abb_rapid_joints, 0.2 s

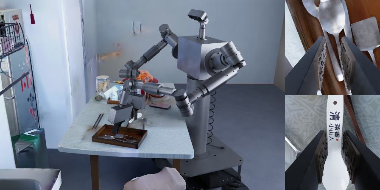R joints 147 -94 -123 -79 46 107 24, 377 -79 40, 1 0 -100, 61 -79 0, 18. L joints 24 81 -28 -77 -56 74 -17, 553 117 61, 23 -9 -97, -81 -56 -14, 16. Camera 936 1614 847, -32 -88 -34, -94 34 0
T_ROB_R: MoveAbsJ [147.2,-93.6,-122.5,-79.3,46.1,106.6,24.0], vmax, fine, tool0;
T_ROB_R: g_MoveTo 18.3;
T_ROB_L: MoveAbsJ [24.4,81.2,-28.5,-77.1,-56.5,73.8,-17.1], vmax, fine, tool0;
T_ROB_L: g_MoveTo 16.4;

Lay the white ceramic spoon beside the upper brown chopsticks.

T_ROB_R: MoveAbsJ [147.2,-94.0,-121.1,-80.0,45.6,108.1,23.6], vmax, fine, tool0;
T_ROB_R: g_MoveTo 12.1;
